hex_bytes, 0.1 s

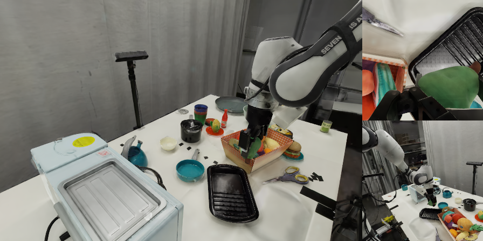R 237 385 520, 0 100 0, -73 -1 -68, 70. Camera 561, 1 47 88, 100 -2 0

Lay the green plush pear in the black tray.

80583E84B80880B7F1A7B
